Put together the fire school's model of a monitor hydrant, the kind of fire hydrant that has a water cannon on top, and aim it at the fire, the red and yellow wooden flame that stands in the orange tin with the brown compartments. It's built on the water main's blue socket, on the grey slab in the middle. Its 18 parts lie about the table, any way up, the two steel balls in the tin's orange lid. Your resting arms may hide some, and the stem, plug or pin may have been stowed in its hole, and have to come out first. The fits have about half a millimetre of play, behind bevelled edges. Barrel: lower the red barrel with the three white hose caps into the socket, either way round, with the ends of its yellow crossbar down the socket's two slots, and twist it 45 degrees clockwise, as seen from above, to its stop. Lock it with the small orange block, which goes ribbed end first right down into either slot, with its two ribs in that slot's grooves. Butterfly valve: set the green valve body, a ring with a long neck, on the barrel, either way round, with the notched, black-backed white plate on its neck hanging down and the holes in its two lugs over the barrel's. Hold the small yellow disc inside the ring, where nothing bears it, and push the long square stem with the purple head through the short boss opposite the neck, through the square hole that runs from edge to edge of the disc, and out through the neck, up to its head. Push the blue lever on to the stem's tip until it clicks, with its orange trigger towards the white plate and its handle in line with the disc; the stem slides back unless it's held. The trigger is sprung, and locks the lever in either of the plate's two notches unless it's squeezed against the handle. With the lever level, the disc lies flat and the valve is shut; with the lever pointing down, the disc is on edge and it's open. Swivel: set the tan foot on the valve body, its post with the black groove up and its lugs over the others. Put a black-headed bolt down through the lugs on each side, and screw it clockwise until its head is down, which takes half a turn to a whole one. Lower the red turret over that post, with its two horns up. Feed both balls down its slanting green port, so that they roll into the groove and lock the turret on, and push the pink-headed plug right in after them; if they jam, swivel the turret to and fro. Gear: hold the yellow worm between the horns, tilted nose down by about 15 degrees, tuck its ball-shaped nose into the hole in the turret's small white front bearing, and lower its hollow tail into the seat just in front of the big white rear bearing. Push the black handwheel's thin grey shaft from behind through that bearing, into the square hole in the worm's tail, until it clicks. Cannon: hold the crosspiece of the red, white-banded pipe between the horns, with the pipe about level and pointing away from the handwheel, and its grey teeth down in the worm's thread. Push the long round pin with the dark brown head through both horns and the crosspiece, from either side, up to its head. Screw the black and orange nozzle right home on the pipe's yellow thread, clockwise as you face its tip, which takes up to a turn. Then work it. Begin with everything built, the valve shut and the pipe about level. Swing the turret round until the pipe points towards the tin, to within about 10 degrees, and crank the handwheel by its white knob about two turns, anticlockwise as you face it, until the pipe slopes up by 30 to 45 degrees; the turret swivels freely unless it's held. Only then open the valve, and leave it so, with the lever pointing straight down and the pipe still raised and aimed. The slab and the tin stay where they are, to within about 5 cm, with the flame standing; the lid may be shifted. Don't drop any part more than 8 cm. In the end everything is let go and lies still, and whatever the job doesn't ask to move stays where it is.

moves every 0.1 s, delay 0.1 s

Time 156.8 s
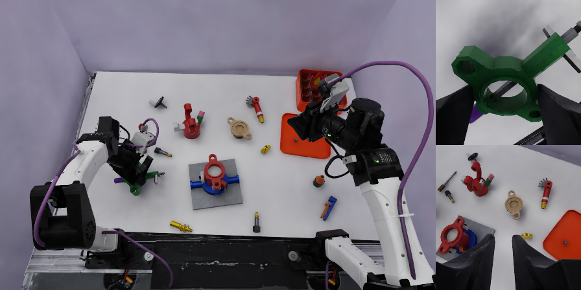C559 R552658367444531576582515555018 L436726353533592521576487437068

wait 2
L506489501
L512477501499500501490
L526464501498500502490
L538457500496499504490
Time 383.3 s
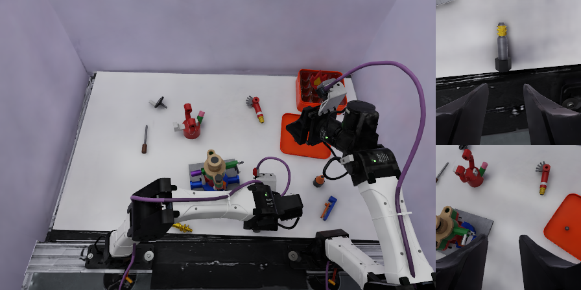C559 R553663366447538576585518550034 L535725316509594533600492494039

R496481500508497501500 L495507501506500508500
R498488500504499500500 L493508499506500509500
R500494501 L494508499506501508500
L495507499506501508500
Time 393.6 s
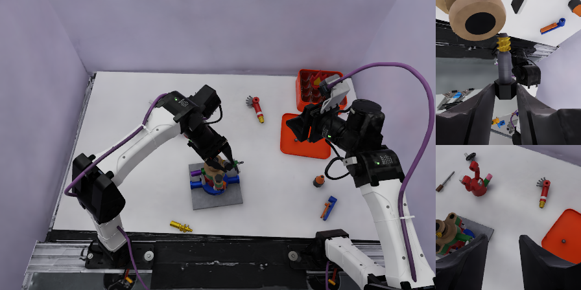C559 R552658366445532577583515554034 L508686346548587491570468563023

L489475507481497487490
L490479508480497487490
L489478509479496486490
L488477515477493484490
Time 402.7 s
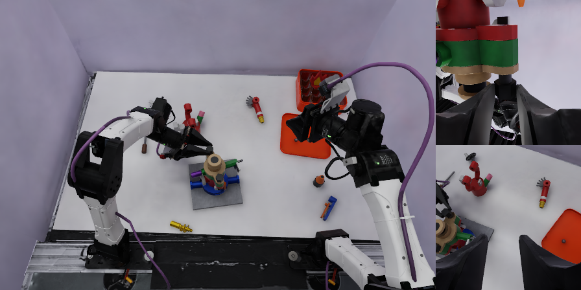C559 R552658366445532577583515554034 L496703366586547482520500598023

L500507501
L500507501
L500507501
L500507501
L500507501
L500507501
L500507501
L500507501
L499506501
L499506500
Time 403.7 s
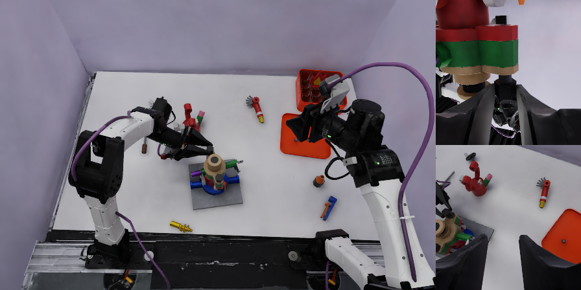C559 R552658366445532577583515554034 L496703366587546482521500598023

L499506500
L499505500
L499505500
L499505500
L499505500
L499505500
L499505500
L499505500
L499505500
L499505500
L499505500
L499502498
L498499497499501502490
L499496498
L500493500501502502490
L500494500
L500494500
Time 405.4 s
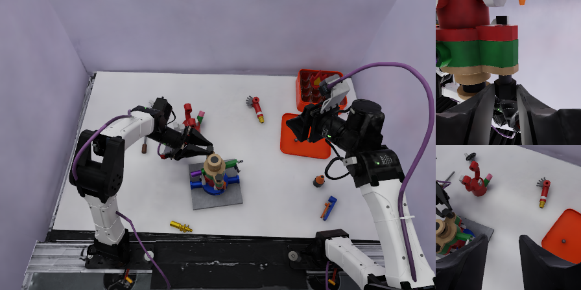C559 R552658366445532577583515554034 L496703366587546481521501598023

L500493500
L501490500
L501490500
L501490500
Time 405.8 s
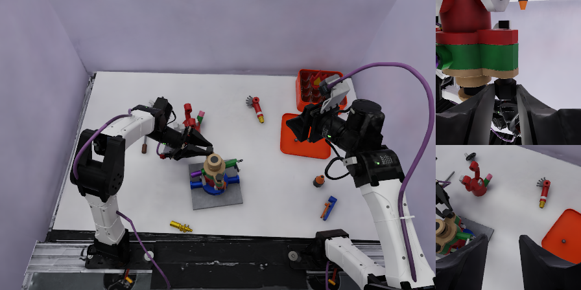C559 R552658366445532577583515554034 L496704366585548480522501598023

L501490500
L501491500
L501491501
L501491501502500497490
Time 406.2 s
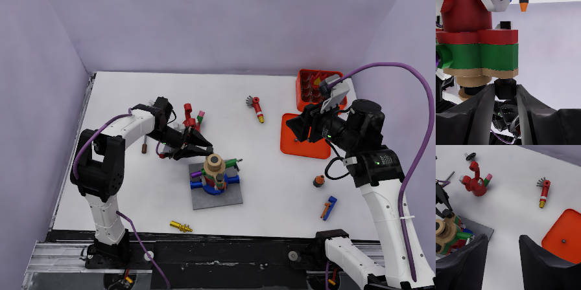C559 R552658366445532577583515554034 L495704366585549480522502597023

L501491501502500497490
L501492501502500497490
L501492501502500497490
L501492501502500497490
L501492501501500497490
L501492500
L501492500
L502493500
L502493500
L501493500
L501494500
L501496500
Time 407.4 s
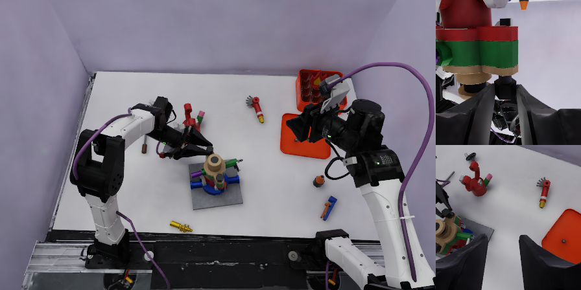C559 R552658366445532577583515554034 L496703366585549480522501597023

hold
hold
L500502500
L499502500
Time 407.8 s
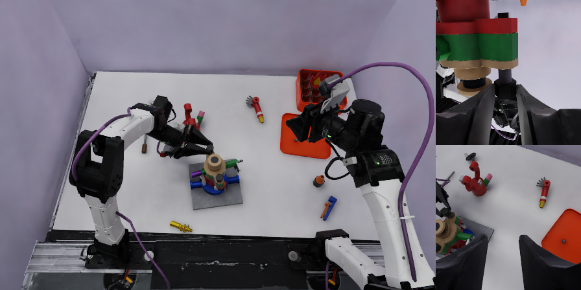C559 R552658366445532577583515554034 L496702366586548480522500597023

L500502500
L500502500
L500502500
L500502500
L500502500
L500502500
L499501500499499500490
L499500500499497500490
L499501499
L499502498
L499502500
L498502501
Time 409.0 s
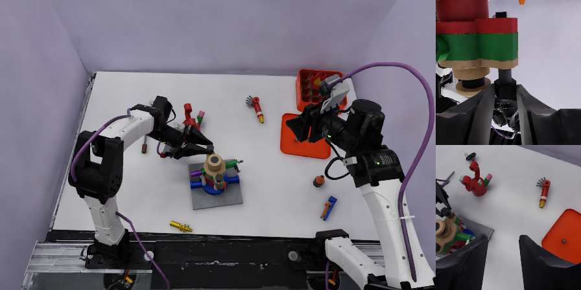C559 R552658366445532577583515554034 L496702366586547481521501598023

L500503501
L501504500
L501505498
L501506497
L499506496
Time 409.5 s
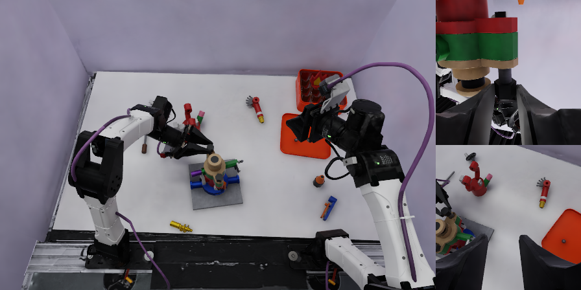C559 R552658366445532577583515554034 L496702366586547482521501598023

L497506495
L496505497
L496504499
L497504500
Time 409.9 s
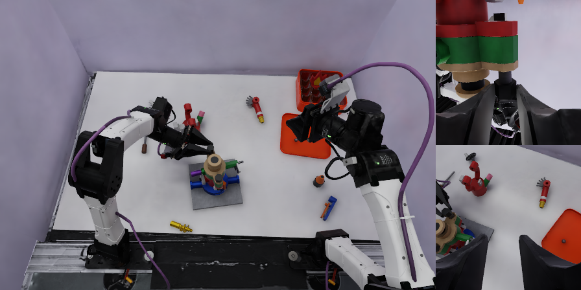C559 R552658366445532577583515554034 L496702366587546482520500598023

L498505501
L499506500
L501507500
L501507498
L501507497
L498507498
L498507497
L497509498500500503490
L497510499500500503490
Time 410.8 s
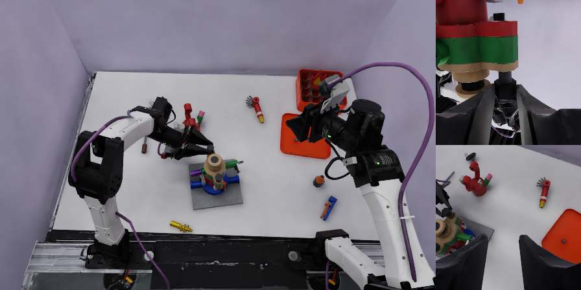C559 R552658366445532577583515554034 L496702366587546482520500598023

L497513499500499504490
L498516498499500505490
L498517498499500505490
L497516498499500505490
L497516499499499505490
L498512499499499503490
L499509499500500502490
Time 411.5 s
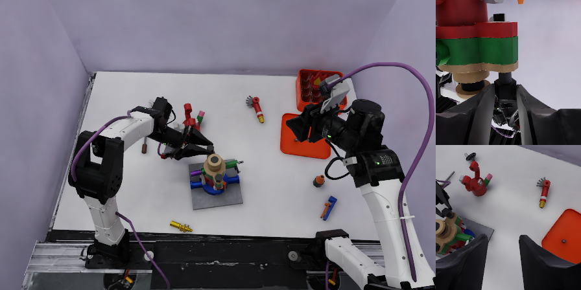C559 R552658366445532577583515554034 L496703366587546482520500598023

L499509499
L499509499
L499509499
L499509499
L498509499
L498509499
L499509499
L499508499
L499507499
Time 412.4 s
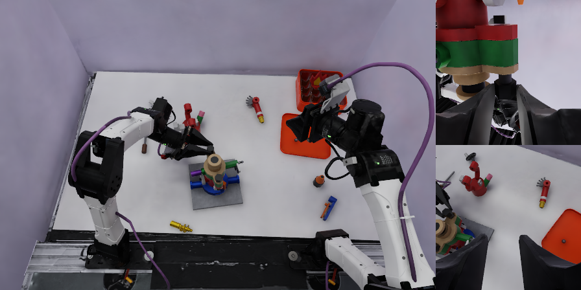C559 R552658366445532577583515554034 L496703366587546482520500598023

L499506499
L499506499
L499506499
L498506500
L499506500
L499506499
L499506499
L499506499
L498505500
L499505499
L499505499
L499505499
L499504500
L499504500
L499504500
L499504500
L499504500
L499504500
L499504500
L499504500499500501514
L499504500499500501510
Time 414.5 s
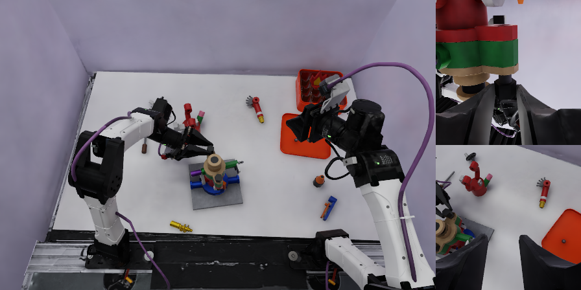C559 R552658366445532577583515554034 L496703366587545482520499598023

L499504500500500501509
L502491499500500496500
L502488500501500496500
L502488500501500496500
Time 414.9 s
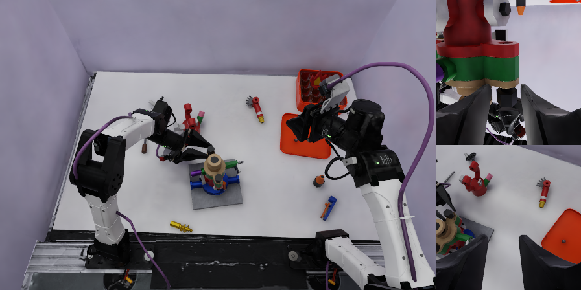C559 R552658366445532577583515554034 L495707366585549482520502598033

L493487502501500496500
L484486504501500497500
L476487502501503503500
L471487502501505508500
L478484502504507511500
L485484498504508513500
